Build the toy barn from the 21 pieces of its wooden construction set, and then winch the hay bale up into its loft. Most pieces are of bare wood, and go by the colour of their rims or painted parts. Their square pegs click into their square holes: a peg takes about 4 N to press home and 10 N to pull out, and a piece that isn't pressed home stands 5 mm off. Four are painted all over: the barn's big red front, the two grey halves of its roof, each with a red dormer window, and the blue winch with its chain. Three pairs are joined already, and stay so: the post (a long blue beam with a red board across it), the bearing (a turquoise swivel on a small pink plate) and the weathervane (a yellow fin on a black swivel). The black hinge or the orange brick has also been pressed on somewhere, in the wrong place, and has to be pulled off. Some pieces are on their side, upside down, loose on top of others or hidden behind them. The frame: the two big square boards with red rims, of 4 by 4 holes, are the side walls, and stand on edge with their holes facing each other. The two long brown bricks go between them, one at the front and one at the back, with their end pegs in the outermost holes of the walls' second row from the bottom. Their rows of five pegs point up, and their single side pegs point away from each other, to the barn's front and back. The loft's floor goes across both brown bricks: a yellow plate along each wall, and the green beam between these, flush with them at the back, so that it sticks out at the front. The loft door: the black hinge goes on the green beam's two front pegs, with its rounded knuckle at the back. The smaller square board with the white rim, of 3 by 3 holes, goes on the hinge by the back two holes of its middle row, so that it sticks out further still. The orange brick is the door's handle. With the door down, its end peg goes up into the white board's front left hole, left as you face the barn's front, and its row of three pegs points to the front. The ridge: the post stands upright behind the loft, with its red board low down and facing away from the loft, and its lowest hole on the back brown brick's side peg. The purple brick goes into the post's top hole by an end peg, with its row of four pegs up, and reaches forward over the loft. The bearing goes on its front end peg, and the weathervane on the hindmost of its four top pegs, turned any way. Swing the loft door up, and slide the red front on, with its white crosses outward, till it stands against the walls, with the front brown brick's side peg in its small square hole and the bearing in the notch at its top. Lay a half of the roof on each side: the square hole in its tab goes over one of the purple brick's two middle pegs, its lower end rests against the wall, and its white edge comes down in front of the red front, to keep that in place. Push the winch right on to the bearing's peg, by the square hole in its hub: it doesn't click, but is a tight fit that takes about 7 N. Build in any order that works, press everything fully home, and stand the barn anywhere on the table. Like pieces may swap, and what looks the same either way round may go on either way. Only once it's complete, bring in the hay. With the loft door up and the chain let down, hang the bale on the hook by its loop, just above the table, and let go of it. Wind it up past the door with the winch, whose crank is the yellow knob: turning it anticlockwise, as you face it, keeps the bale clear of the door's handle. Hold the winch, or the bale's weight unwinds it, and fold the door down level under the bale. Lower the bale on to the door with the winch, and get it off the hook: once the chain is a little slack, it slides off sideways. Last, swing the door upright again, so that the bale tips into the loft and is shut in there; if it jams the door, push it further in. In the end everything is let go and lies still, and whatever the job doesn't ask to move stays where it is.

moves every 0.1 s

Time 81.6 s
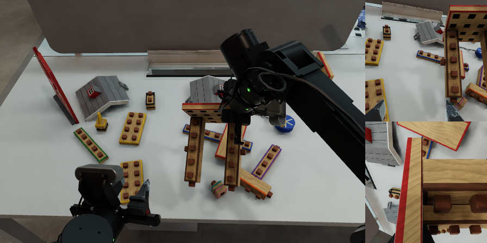C550 R522618355482585549487547413015 L472621313531530590594475476054

R530479511506503496490 L473496480500508506500
R533478511506503496490 L475496479501511508500
R527481508505502497490 L483498484500510507500
R527481507506502496490 L498496491502512507500
R530480507506503495490 L510489496504515507500
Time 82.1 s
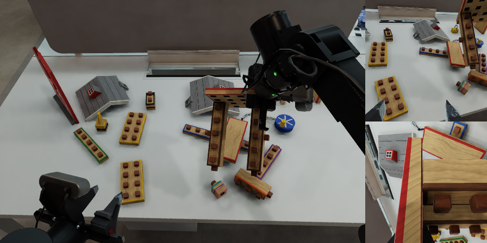C550 R535612360489583555486554417015 L463617306541530586591483463054

R525481506505502496490 L512487498505514506500
R529480506505503496490 L514483499507514505500
R533480505505503495490 L516480499508515505500
R527484504505502495490 L514482500508513504500
R528483503505503495490 L513482499509512504500
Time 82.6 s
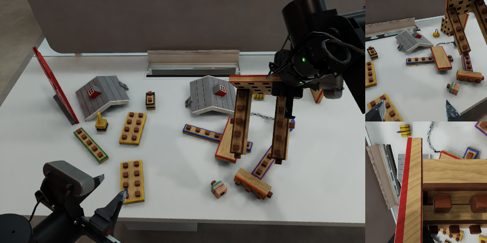C550 R549605362496580560485559420015 L467610306554526580583494445054

R532479502506503495490 L513480499510513505500
R527480501505503495490 L512481499509512504500
R521477500506500495490 L512479498511513504500
R516475499507496496490 L513476497514514505500
R495480498506490499490 L513471496517515506500
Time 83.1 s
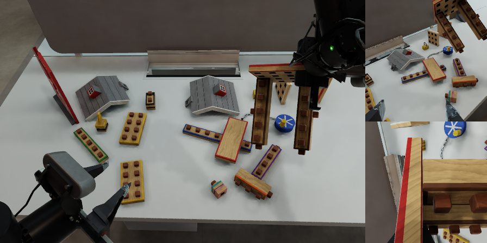C550 R559597363500576565489565425015 L471600305566517573573511432054

R476483496506486502490 L512471496518515506500
R463486495506483504490 L511473495518514506500
R459487495506482505490 L510474494518514506500
R462486495507483505490 L509473493519513506500
R463486494507484504490 L508474492519512506500
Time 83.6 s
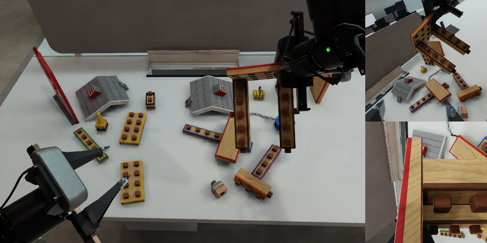C550 R543593360480572566504568427015 L474588304577505563557536427054

R463484493507484505490 L507475491520512507500
R462484491507484505490 L506476491520511507500
R463484489507484505490 L507477491520511506500
R463483488507483505490 L506478492520510506500
R464483487507483506490 L509480502520510506500
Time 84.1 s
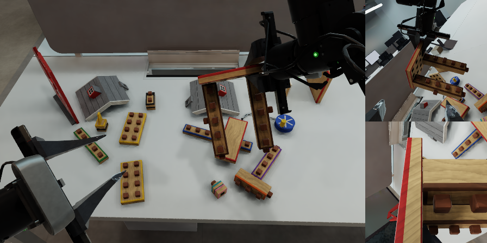C550 R526590355459567562517573433015 L475578301585496552543562434054

R464483485507483506490 L513481512520509506500
R468483485507485506490 L517490523515507505500
R472483487507487505490 L517495529512506503500
R476484489507488505490 L516498531509505502500
R477484488507488505490 L515500530509504501500
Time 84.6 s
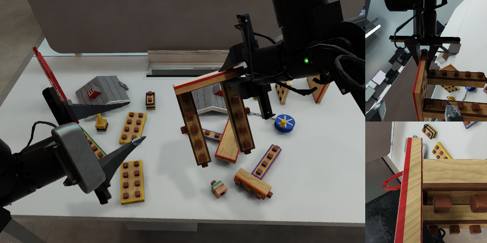C550 R514587349444561556525577441015 L482576315589494545534575443054

R478484487506488505490 L514501527508504501500
R480485488506490505490 L512502523507503501500
R484486490505492505490 L509501517506503501500
R486486492505493505490 L507500513505503500500
R488486492505493504490 L506501511505503500500
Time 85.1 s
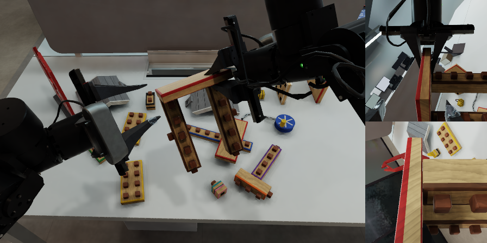C550 R507584344435557550529580447015 L486579326590492542531579447054

R489488493505493504490 L506502508504502500500
R490488494505494504490 L505501506503502500500
R491487495504495504490 L504501505503502500500
R491488495504496503490 L504501505503502500500
R492488494504495503490 L504501504503502501500
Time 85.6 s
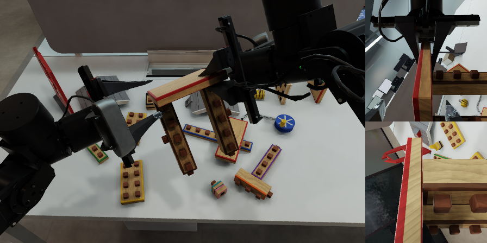C550 R504583342432555548531581450015 L488580330590492542531581449054

R492490495504495503490 L504501504503502501500
R493490496504496503490 L504501503502502500500
R494490497503497503490 L503500501
R495490498503498503490 L502499498
R496490498503498503490 L501498498
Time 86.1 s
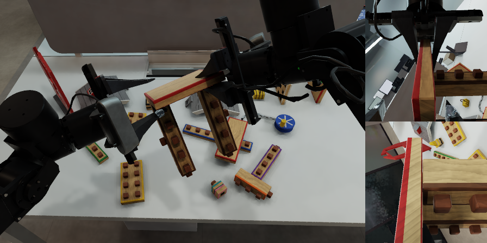C550 R503583341431555547532581451015 L488581332591492542530581450054

R496490498503498503490 L502499498
R497490499503498503490 L502499498
R497491499503498503490 L501499498
R498494499502499502490
R499497500
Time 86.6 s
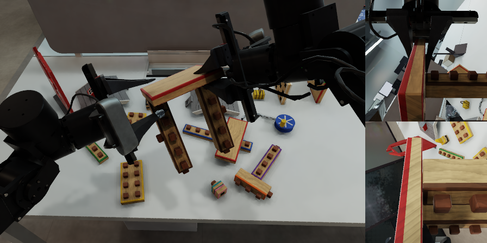C550 R503580341429552547530583454015 L489581331591491540530582451054

hold
hold
hold
L509499504500500500488
L516498507501501500488
L517498509501500500493
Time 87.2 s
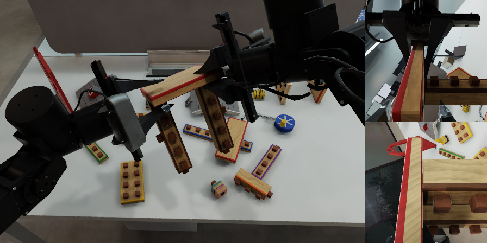C550 R502580341429552547530583454015 L493580333592491539529582450043

L509498506
L506498505
L507498505
L508499506
L507498505
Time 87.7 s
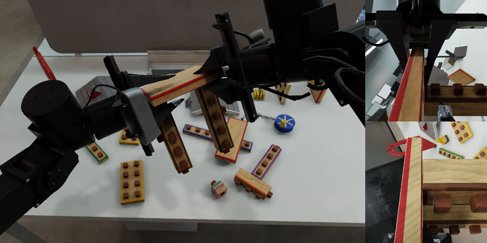C550 R502580341429552547530583454015 L497580335592491539529582450042

L506498504
L506499504
L506500505
L504500504
L501500504
